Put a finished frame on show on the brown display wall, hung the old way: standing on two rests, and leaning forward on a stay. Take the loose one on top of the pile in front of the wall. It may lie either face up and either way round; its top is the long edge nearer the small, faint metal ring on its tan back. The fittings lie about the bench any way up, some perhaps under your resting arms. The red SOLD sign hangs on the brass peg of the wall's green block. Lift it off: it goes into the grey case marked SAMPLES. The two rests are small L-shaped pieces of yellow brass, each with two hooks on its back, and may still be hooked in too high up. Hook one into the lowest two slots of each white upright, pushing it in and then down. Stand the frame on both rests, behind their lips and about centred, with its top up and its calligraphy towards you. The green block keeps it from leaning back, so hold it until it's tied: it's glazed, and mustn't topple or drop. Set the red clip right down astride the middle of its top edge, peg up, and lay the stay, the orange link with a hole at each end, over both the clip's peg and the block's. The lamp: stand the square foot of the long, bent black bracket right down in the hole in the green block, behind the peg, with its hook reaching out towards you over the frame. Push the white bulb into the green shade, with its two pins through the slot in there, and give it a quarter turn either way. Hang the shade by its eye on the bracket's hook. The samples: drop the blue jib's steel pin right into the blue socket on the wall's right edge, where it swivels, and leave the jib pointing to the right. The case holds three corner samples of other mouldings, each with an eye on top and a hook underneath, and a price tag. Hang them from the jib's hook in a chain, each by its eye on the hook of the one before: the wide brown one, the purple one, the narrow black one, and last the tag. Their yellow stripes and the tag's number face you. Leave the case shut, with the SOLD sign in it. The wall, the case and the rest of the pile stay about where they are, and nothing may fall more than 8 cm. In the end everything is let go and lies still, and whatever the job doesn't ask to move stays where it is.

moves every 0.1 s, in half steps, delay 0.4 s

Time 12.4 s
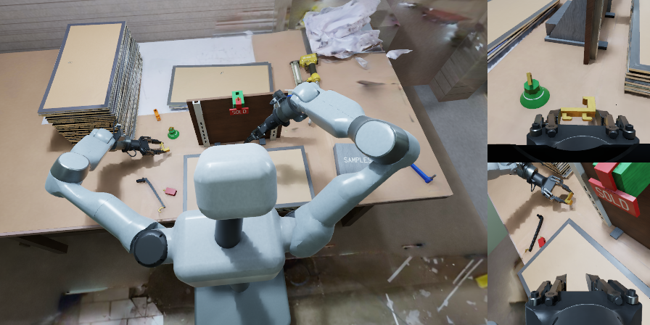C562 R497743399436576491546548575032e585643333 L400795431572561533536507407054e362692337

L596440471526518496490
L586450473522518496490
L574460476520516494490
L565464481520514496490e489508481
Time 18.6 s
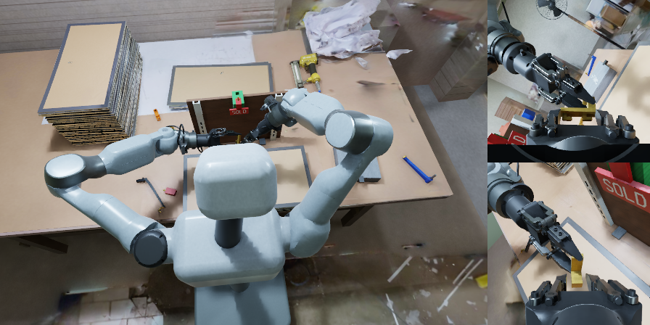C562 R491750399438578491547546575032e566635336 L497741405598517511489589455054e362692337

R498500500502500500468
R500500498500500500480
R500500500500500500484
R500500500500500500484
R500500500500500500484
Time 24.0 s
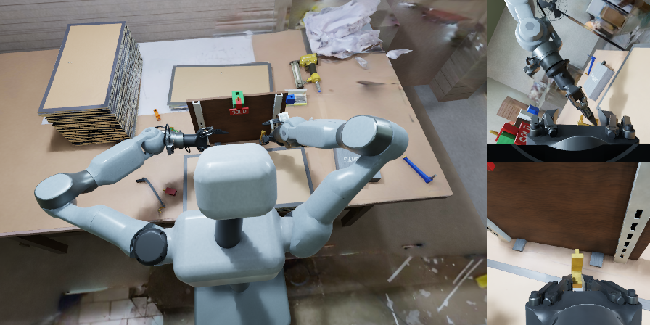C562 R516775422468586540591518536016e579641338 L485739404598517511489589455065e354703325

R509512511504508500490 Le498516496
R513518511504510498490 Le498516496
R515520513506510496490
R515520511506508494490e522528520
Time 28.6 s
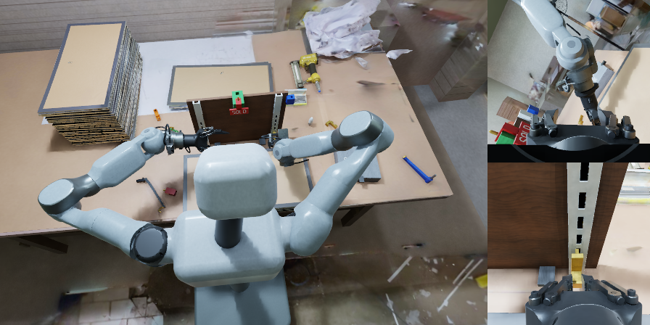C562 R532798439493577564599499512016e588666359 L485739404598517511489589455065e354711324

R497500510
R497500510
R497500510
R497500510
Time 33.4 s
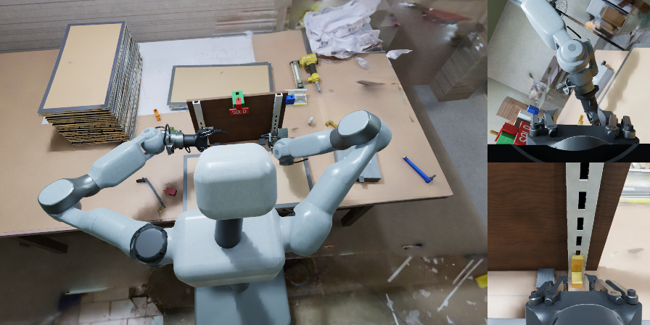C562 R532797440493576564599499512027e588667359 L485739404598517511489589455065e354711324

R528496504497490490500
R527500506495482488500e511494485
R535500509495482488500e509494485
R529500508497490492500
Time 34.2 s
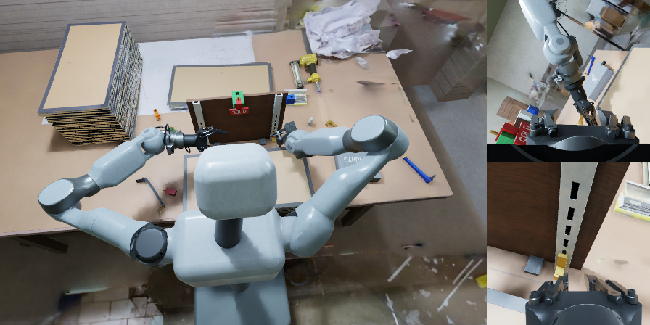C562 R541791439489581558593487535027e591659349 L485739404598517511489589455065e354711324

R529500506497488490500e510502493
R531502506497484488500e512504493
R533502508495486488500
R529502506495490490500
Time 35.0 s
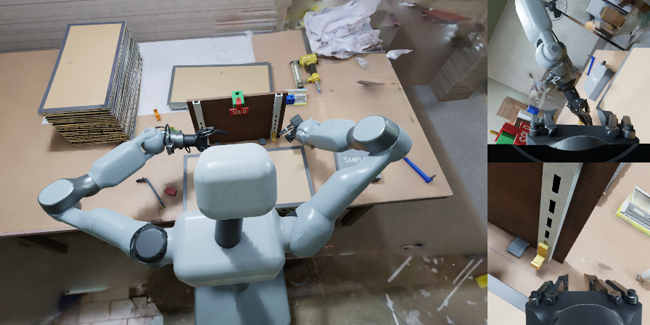C562 R550791442489585551580477556027e591656347 L485739404598517511489589455065e354711324

R531504506497488490500
R530504504497486488500e508508499
R535504505497484486500e512510499
R522504504495488492500
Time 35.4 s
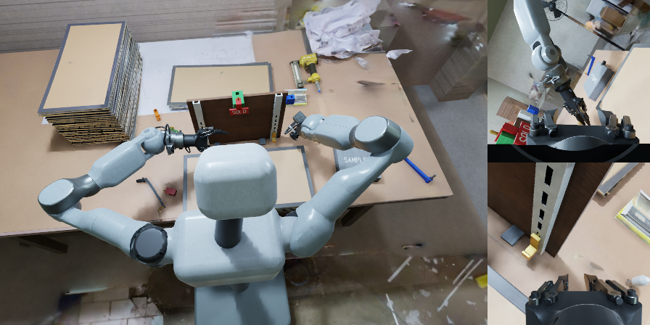C562 R555790443489587548570472565027e592657346 L485739404598517511489589455065e354711324

R525504506495488490500
R531504506495484488500
R535506505495484488500e508510501
R530506504497488488500e516516499
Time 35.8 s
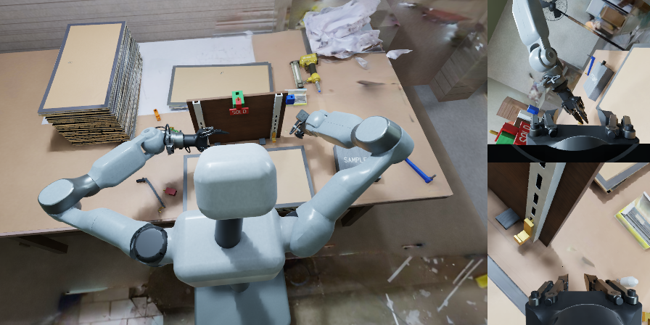C562 R561790444491589546560468573027e593657346 L485739404598517511489589455065e354711324

R522506504497488492500
R524506504495486490500
R533506508495486488500
R527506506495486488500e506512506
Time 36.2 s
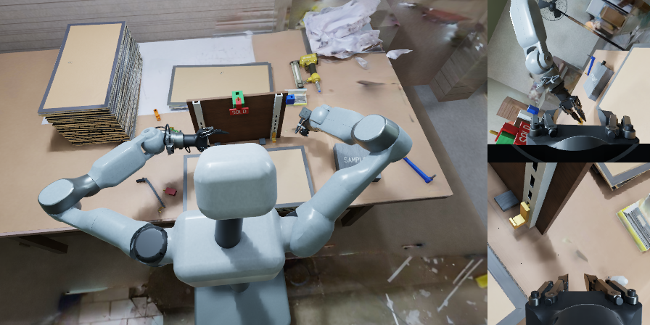C562 R567790446494590542548466581027e592657347 L485739404598517511489589455065e354711324

R528508504497486488500e512514503
R525506506497486492500
R531508506495486488500
R531508506495488488500
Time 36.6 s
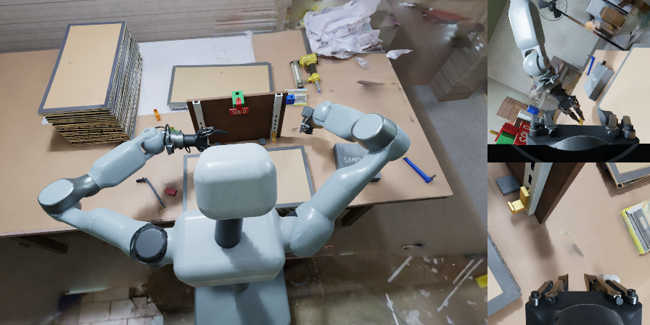C562 R571790448496592539536465586027e591658348 L485739404598517511489589455065e354711324

R526508504495486488500e505512508
R530510504495486488500e509516507
R527508508495486490500
R522508504495488490500
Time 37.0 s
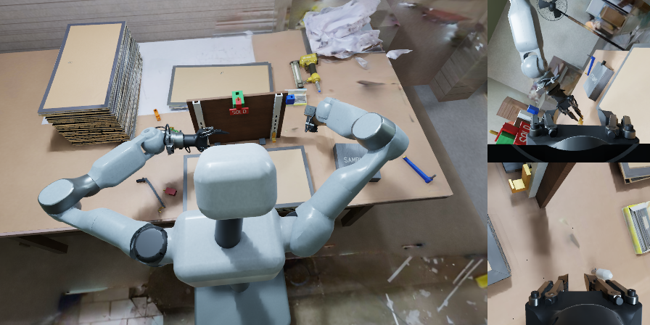C562 R576791450498593537524464590027e591660350 L485739404598517511489589455065e354711324

R525508506495486488500
R528510504495484488500e503514510
R535510505495484486500e507518510
R520510504495488492500
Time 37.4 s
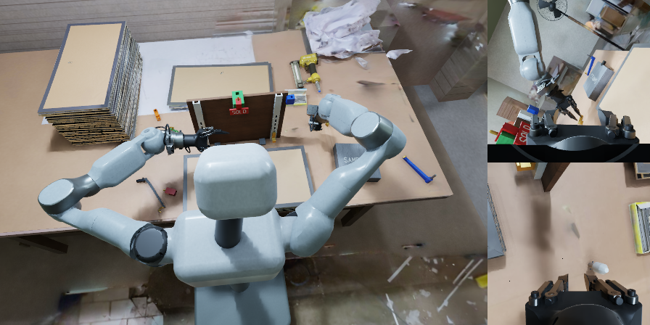C562 R582791451502594535510465593027e591661352 L485739404598517511489589455065e354711324

R521510506495488492500
R525510508495486488500
R531510508493484486500
R524512504493486490500e501514512
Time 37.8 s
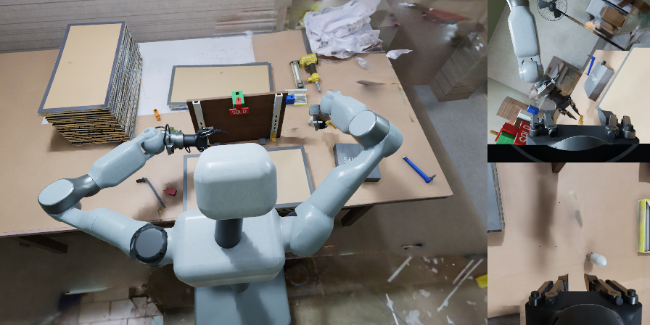C562 R588792453506594532496468595027e590663354 L485739404598517511489589455065e354711324

R529512506495488488500e503516510
R525512506495486490500
R525512506493484488500
R523510506495488490500
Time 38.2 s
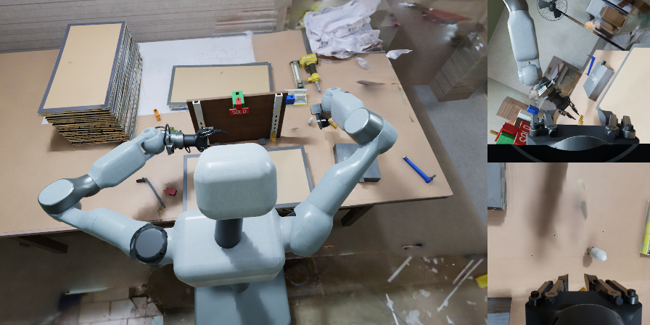C562 R592793455510595530483472595027e588664357 L485739404598517511489589455065e354711324

R523512506495488490500
R527514506493486488500
R527514506493486488500
R524512504493486488500e501518512
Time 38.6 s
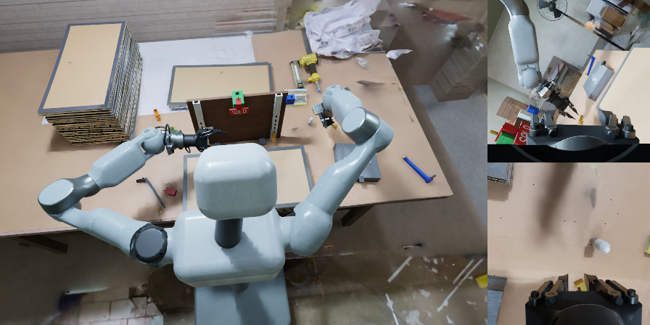C562 R597794457514595528471477593027e587667360 L485739404598517511489589455065e354711324

R522512504495488490500e503518510
R514512505496490494500
R516512503496490494500
R516512505495492492500
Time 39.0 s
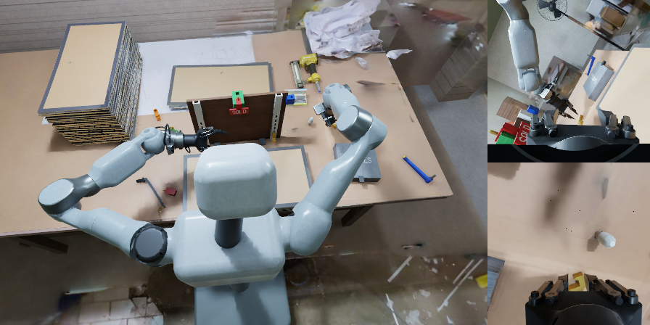C562 R602795459519595526459483590027e584669363 L485739404598517511489589455065e354711324

R516512503496492494500
R512510501496492494500
R512508501498496494500
R508508501498496496500
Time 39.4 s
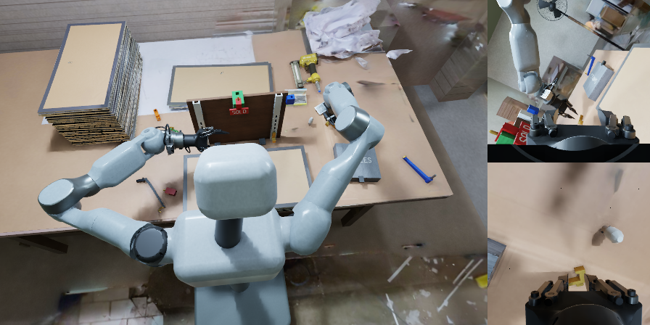C562 R606796460521594525452488587027e584671365 L485739404598517511489589455065e354711324

R510510501498494496500e504512504
R512510501498494496500
R506510500496496498500
R508508499496496496500
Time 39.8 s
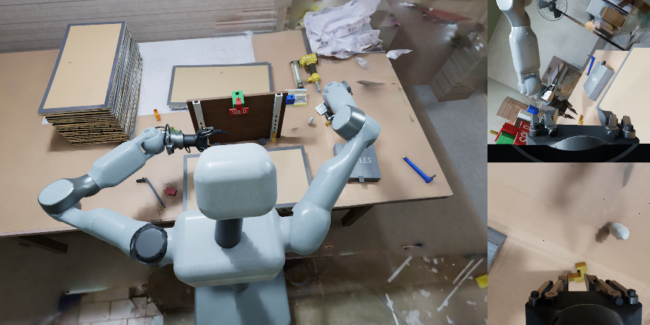C562 R608797461524594524447492584027e583673367 L485739404598517511489589455065e354711324

R508508501498494496500
R508510501498494496500
R510510501498494496500
R510510501496494496500
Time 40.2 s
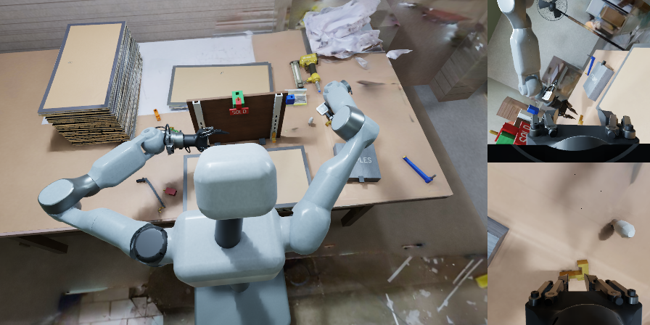C562 R610798462525594523443495582027e582674368 L485739404598517511489589455065e354711324

R510508499496496496500
R510508499498496496500
R506506496
R502506496
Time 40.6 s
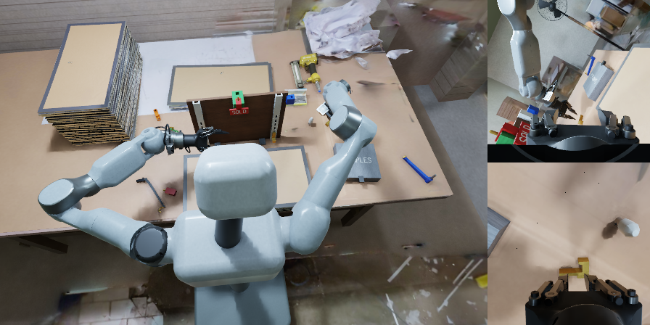C562 R611798463526594523439497580027e582675369 L485739404598517511489589455065e354711324

R502506496
R502506496
R502506496
R500504496
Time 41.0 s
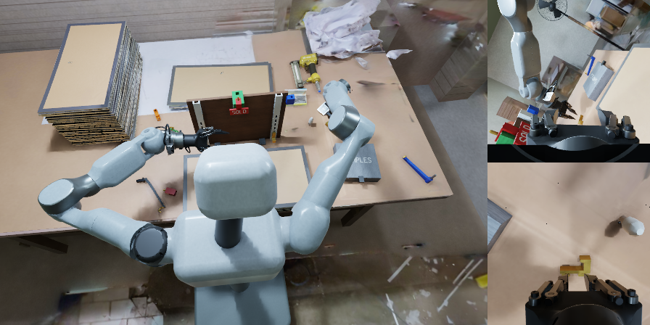C562 R612799464528593523438499578027e581676370 L485739404598517511489589455065e354711324

R500504498
hold
hold
hold
hold
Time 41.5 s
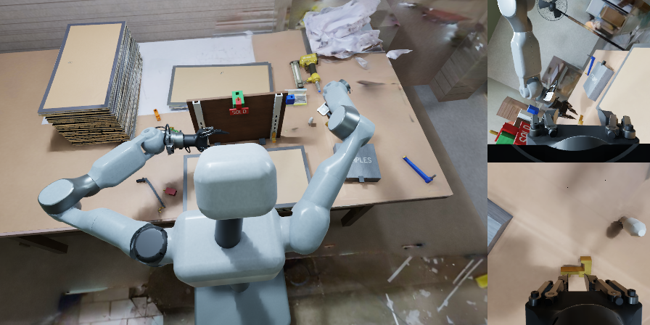C562 R612799463528593523437500578027e581676370 L485739404598517511489589455065e354711324

R500498500500500500540
R500498500500500500540
R500500500500500500531
R500500500500500500512
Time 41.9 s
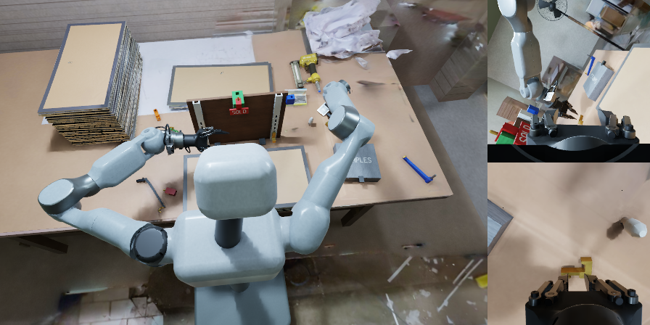C562 R612799463528593522438500578027e581677370 L485739404598517511489589455065e354711324

R502506502
R504512504
R502516504
R500514504
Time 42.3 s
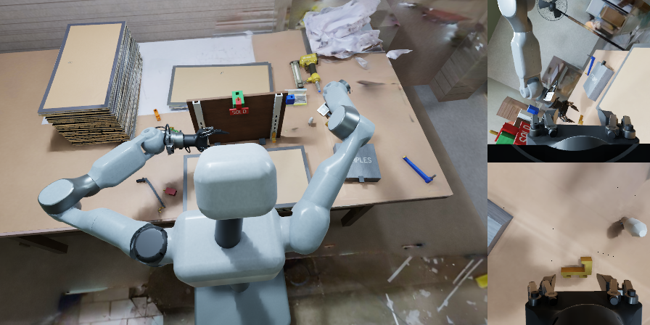C562 R613799463528593522438500578067e581677370 L485739404598517511489589455065e354711324

R498512504502500500500
R498512504
R498510500
R500510502
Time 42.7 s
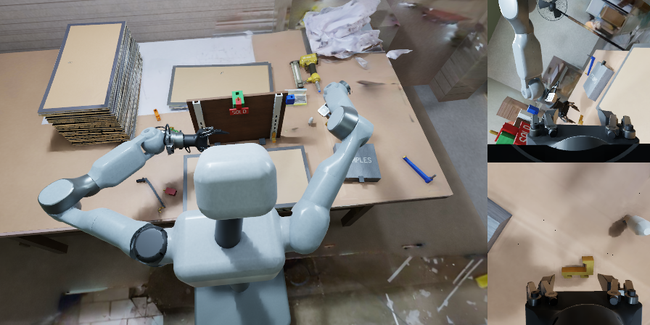C562 R614801464528593522438500578069e581678371 L485739404598517511489589455065e354711324

R500508504
R500510504
R500510504
R500510504
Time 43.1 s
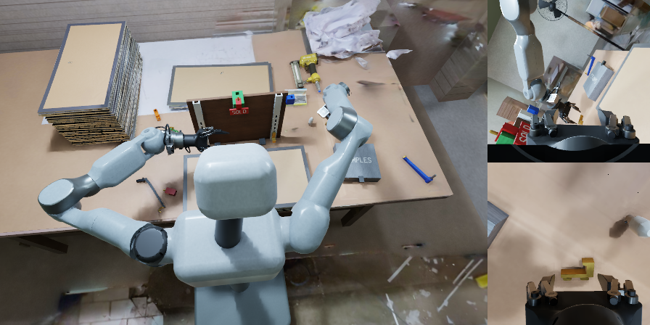C562 R614803464528593523438499578069e580680371 L485739404598517511489589455065e354711324

R498510502
R498510502
R500510504
R500510504
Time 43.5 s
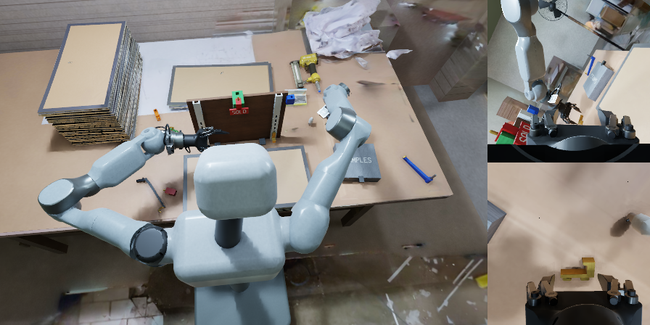C562 R615805465528593523438499578069e580681372 L485739404598517511489589455065e354711324

R498508502
R496504502
R496500502
R496500502
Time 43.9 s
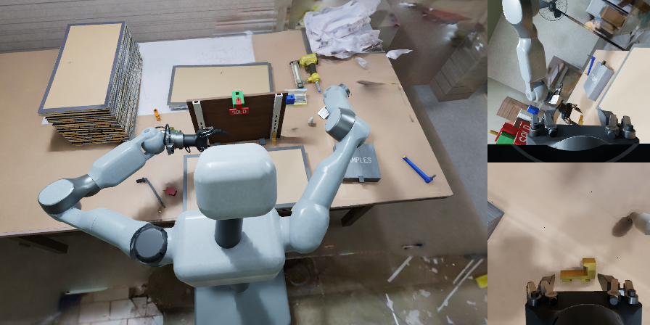C562 R615807465528593523438499578069e580683373 L485739404598517511489589455065e354711324

R496500500
R496500500
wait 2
R500500500500500498460
R500500500500500498460
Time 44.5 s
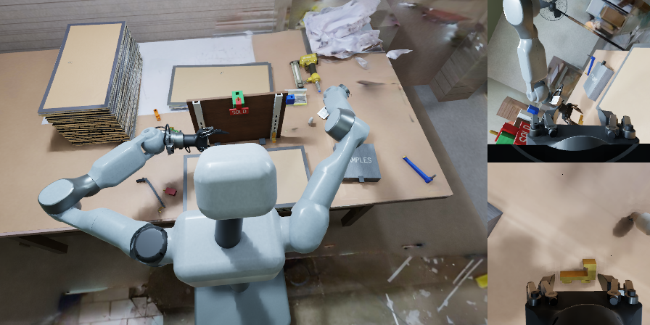C562 R615807465528593523438499578069e580683373 L485739404598517511489589455065e354711324

R498500500500500500460
R500500500500500500460
R502500500500500500460
R502500500500500500460
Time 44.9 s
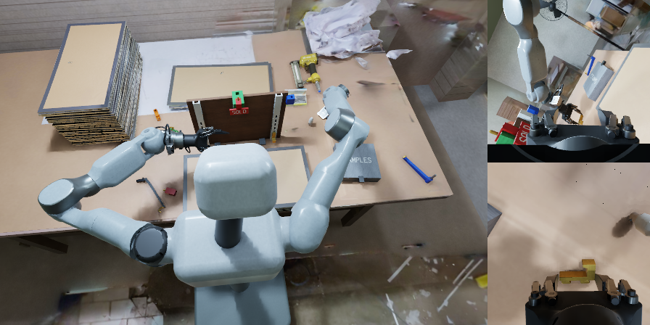C562 R615807466529593523438499578056e580683373 L485739404598517511489589455065e354711324

hold
hold
hold
hold
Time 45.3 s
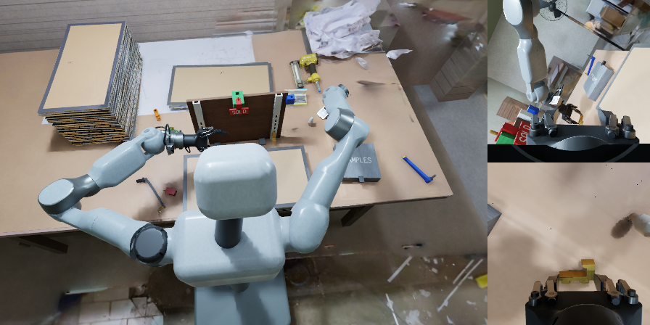C562 R615807466528593523438499578054e580683373 L485739404598517511489589455065e354711324

R498488498 L506502504498496502468
R496478496 L512504505498492504468
R498470496500502502490 L520500500500492506478
R500468496 L522500500500494506494
R498468496 L522498500498494504500
R496468494 L520498502498492504500
R496470494500502502490 L522498502500492506500
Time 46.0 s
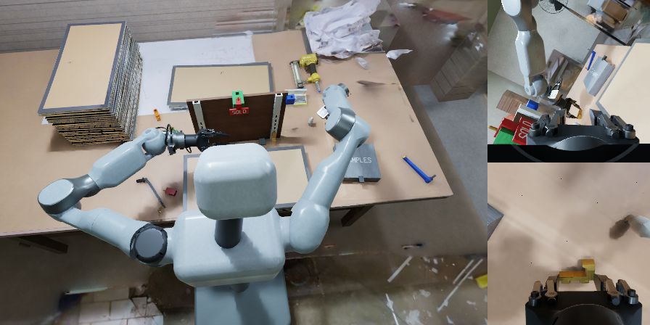C562 R614805465528593523438499578054e580681372 L486740405597520515489588454036e354711324

R491478491500504504490 L522498500500494506500
R485484485500506504490 L522498500500494504500
R480488479498506506490 L520498502500494504500
R478488480498506506490 L522498500498494506500
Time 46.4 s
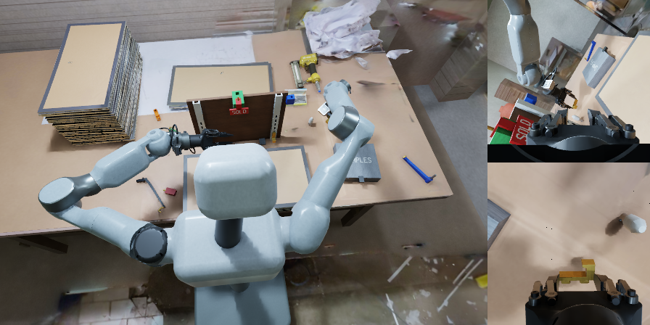C562 R613799464527593523438499579054e581677370 L489741407595524521489587452033e354710325

R481488481500506506490 L520498502498494506500
R479490482500506506490e517486481 L522498498500494506500
R479488482500508506490 L520500500500492506500
R483492489500504504490 L518496497
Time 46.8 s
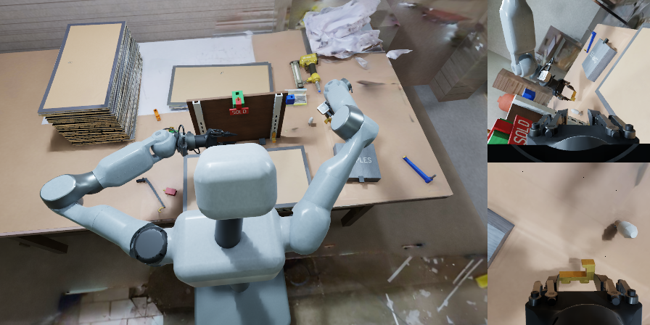C562 R610796461525594521442497581054e582674367 L493741408592528527488586451033e355709328

R481492489500504504490 L516496499500498502500
R479492484500506504490 L516498503500494504500
R475490482500506506490 L522498500500494506500
R475488484498506506490 L524498498498494506500
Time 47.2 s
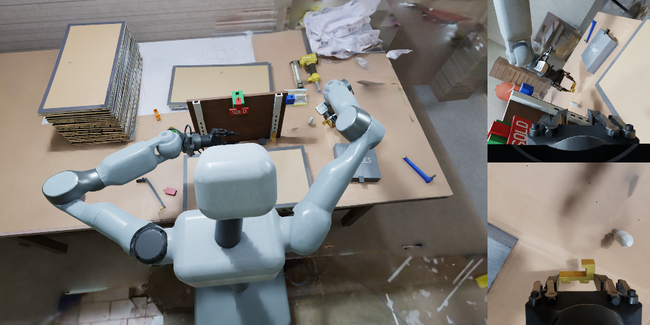C562 R606794457522595520445495584054e585671364 L496742409589533532487585450033e357707331

R477488484498506506490 L522498498500494506500
R477488484500506504490 L520498498500494506500
R477490482500506504490 L522498498500494506500
R481492487 L518496499
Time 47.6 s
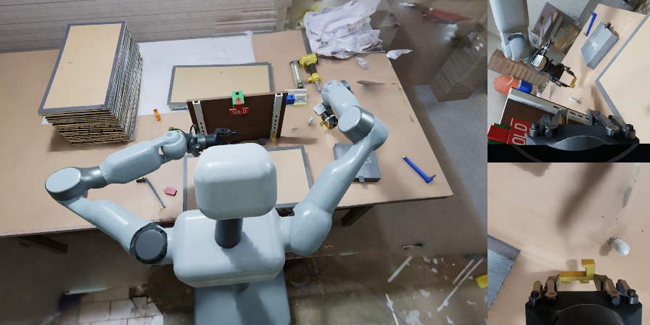C562 R602793454520596519449493586054e586668362 L499742410586536536486585449033e359706334

R483492489500506504490 L518498497500498504500
R479492486498508504490 L516500501501494508500
R475490484498506504490 L522498494501496508500
R475488484500506504490e511492485 L522498494501496508500
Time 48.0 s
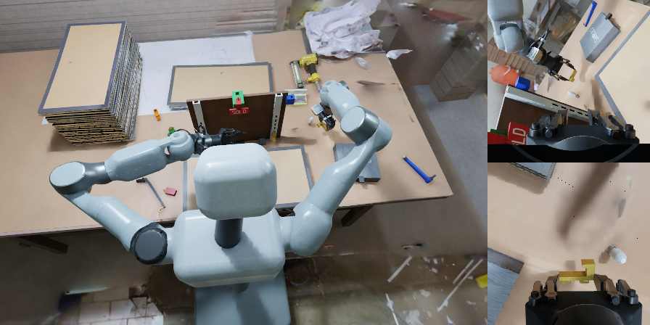C562 R597791451518597518453492588054e587666360 L502743411583540540484584448033e362704339

R473488484500506504490e513494485 L522500496501496508500
R473490484498506506490 L524500494503496508500
R473490484498506506490 L522500496503496508500e526468526
R483492489 L518498495e519468517
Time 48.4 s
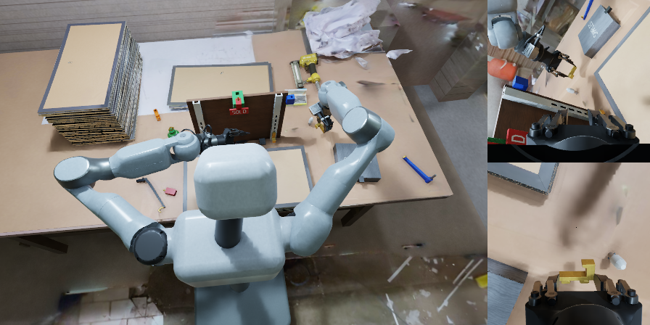C562 R594790447516597517458492590054e587664358 L505743411578544543482583447033e365702343

R481492489500504502490 L512502497502498506500
R477490486498508504490 L512506497503498508500
R473488484498508504490 L517504491505502508500
R475488486500506504490 L514506493507500510500
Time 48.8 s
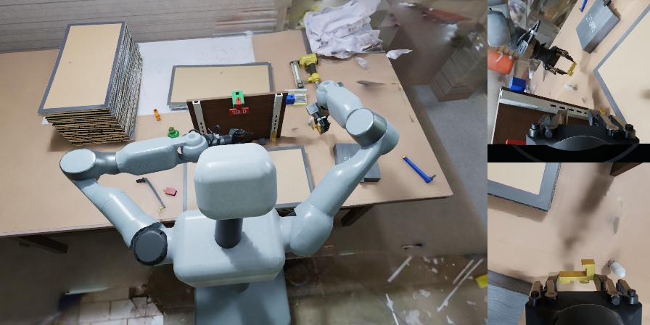C562 R589788444514598515462491592054e589663356 L509743411575548546480583447033e370698348

R473490484498506504490 L515508493507500510500e529462516
R473490484498506504490 L517506493505502508500e531456516
R473488486500506504490 L514506497505500510500
R479490490 L510504499504500506500
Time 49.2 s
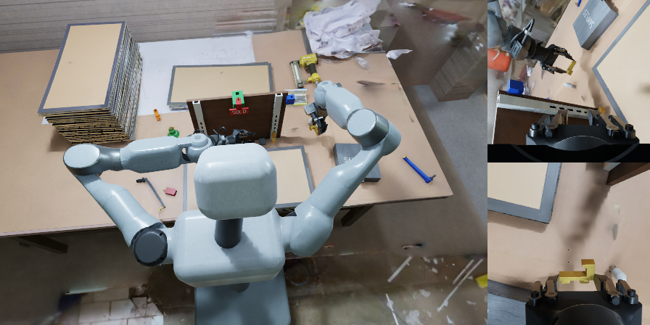C562 R585787441512598514467491594054e589662354 L511744411571550549476583449033e374694351

R481492489498504502490 L510504497504502504500
R477492486498506504490 L506506498506502506500e520464502
R473488486498506504490 L510506497509504507500e524454502
R473488486498506504490 L508506497509504507500
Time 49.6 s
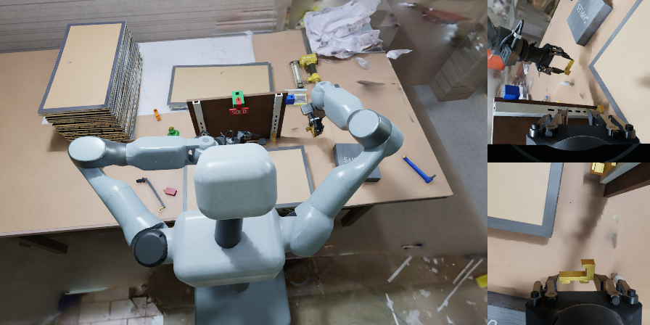C562 R580785438510599513471490595054e589660352 L515745409568552551471583453033e379687354

R473488486498506504490 L508508497508504505500
R473488484498506504490 L508508495508504505500
R473488486498506502490 L508508495509504507500e528458502
R479492490 L506504498506502506500e528452498
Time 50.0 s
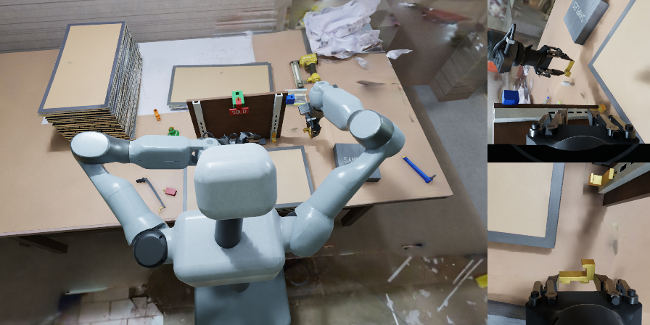C562 R576784435508599511476491597054e590659351 L516746409567553552467584457033e383682355

R479492490500504502490e508502493 L504506498506502506500
R477490488498508504490e509502491 L504508498506504504500
R471488486498506506490 L506508498508504503500
R473488486498506504490 L506508500508504505500e530462500
